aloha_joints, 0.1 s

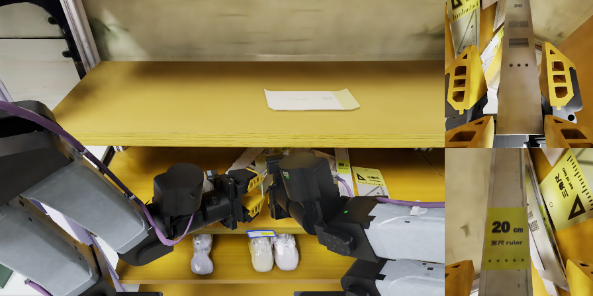R joints 42 50 8 13 25 104, 246 -103 89, 87 21 -44, -43 -10 -90, 67. L joints -56 82 9 64 3 -112, 190 -62 120, 52 -84 -16, 40 8 91, 34. Camera -155 6 526, 76 1 -65, 0 -100 -1
[-0.970, 1.434, 0.154, 1.119, 0.044, -1.957, 0.36, 0.728, 0.881, 0.141, 0.223, 0.442, 1.813, 0.72]

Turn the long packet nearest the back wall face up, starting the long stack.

[-0.970, 1.434, 0.154, 1.119, 0.044, -1.957, 0.29, 0.737, 0.907, 0.139, 0.292, 0.495, 1.824, 0.73]
